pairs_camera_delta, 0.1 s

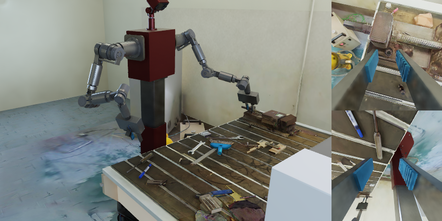R -164 157 1675, 22 72 66, -85 -18 49, 47. L 640 -16 2257, 30 68 67, 80 21 -57, 32. Base. Camera 873, 0 -94 -34

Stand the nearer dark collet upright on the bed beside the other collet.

R: position x=+0 y=+0 z=+0 rotation rx=-0.1 ry=+0.0 rz=-0.1 grip=-1 | L: position x=+0 y=+9 z=+7 rotation rx=+0.1 ry=+0.0 rz=+0.1 grip=-1 | base forward=+0 left=+0 turn_left=+0.0
